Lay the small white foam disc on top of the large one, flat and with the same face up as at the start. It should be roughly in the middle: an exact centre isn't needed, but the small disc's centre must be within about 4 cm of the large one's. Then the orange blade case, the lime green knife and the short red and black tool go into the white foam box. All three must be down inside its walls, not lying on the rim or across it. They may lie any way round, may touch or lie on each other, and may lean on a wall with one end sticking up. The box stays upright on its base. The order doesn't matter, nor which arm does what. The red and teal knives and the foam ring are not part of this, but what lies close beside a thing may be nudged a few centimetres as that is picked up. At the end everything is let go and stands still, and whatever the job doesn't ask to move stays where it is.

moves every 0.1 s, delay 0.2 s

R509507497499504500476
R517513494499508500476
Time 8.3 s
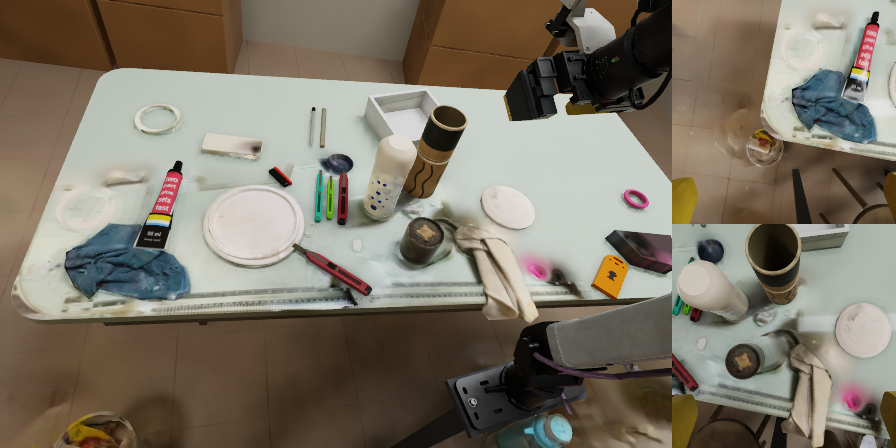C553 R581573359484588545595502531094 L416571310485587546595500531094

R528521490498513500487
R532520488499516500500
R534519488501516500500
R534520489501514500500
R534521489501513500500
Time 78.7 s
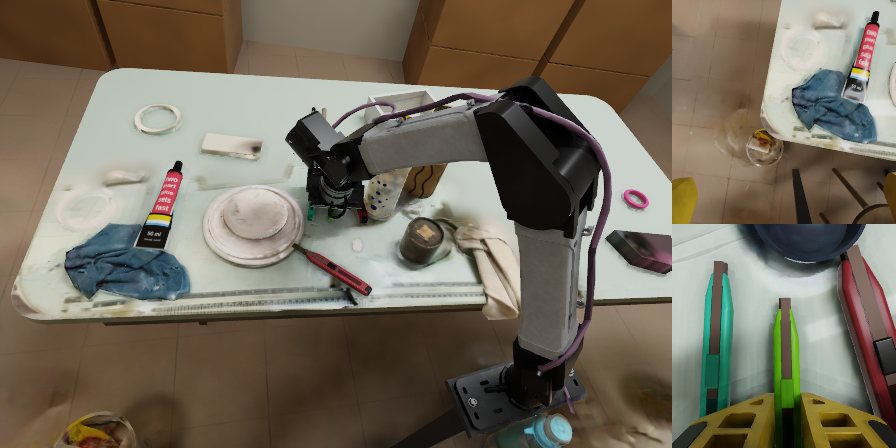C553 R521647378505587550600496499012 L416571310485587546595500531094

R491433508501498504490
R490437513500496503490
R491446520499495501490
R493455523498494499490
R499468526497493497490
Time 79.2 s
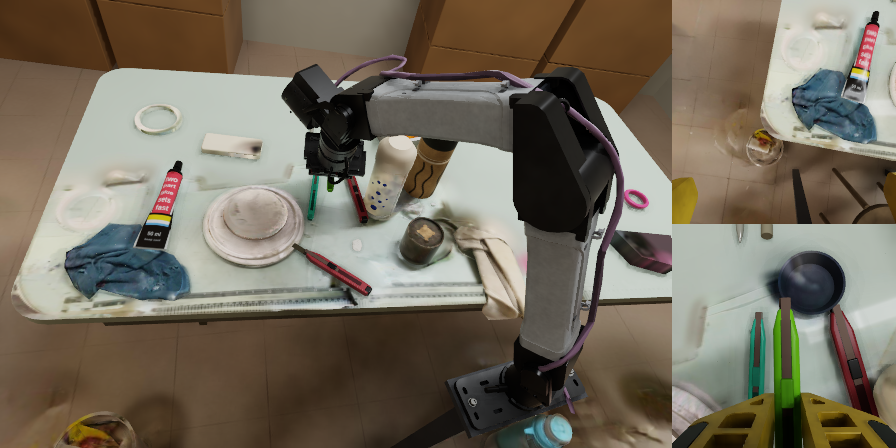C553 R517629383502585552600498500012 L416571310485587546595500531094

R505481526496492495490
R512487526495492494490
R515485528496491496490
R517484529498490499490
R519484529499488501490
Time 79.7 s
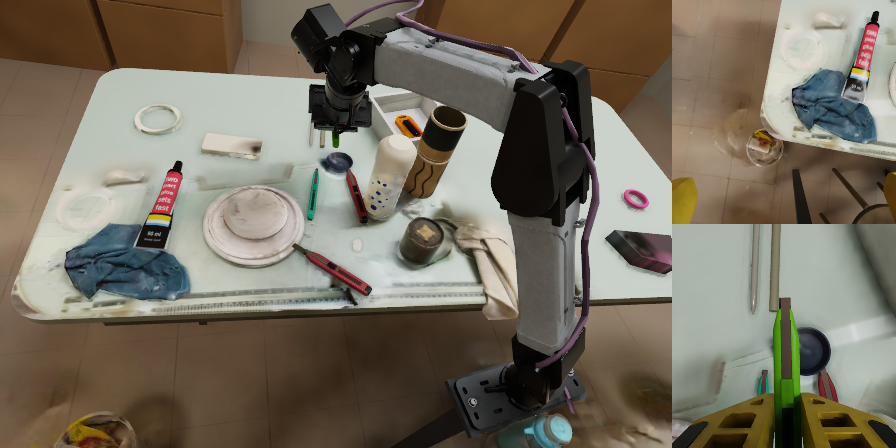C553 R518617397502584553600495504012 L416571310485587546595500531094

R520487529500487502490
R518488531501486504490
R517489531502486505490
R516489533503485507490
R516489533504485508490
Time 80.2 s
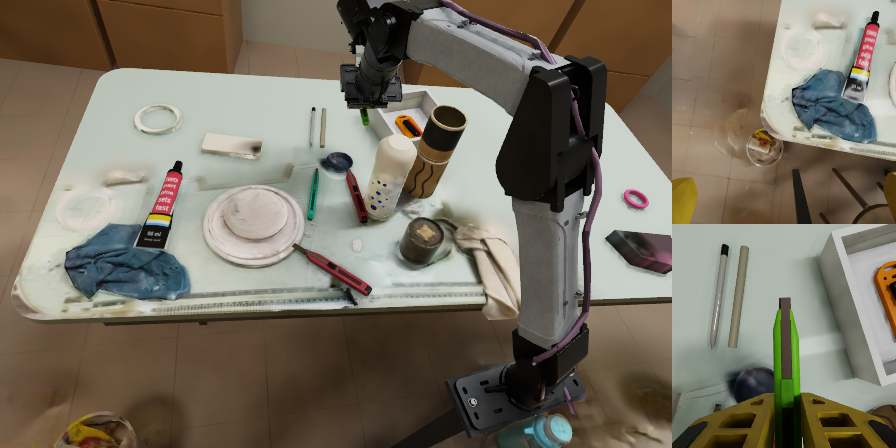C553 R531614409499585552599493513012 L416571310485587546595500531094

R516489533505484508490
R517490532505483508490
R517491531504482508490
R517492530503481508490
R518492529503480508490
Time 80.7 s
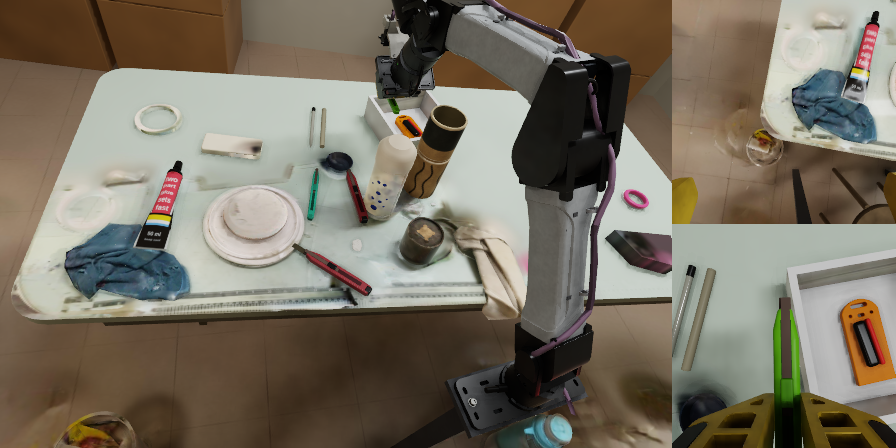C553 R547615422489585551597497525012 L416571310485587546595500531094

R520495525502480508490
R519497519501480508490
R508497511501484507490
R503500506500485507490
R499501504500486506490
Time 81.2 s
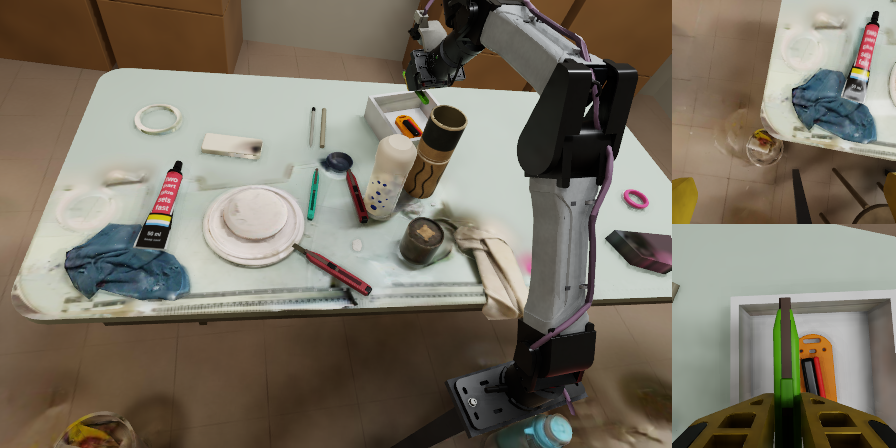C553 R562616433478584550592501539012 L416571310485587546595500531094

R497501506501487507490
R496502505501488506490
R497498503501492506490
R494497502502494505490
R490496501502495505490
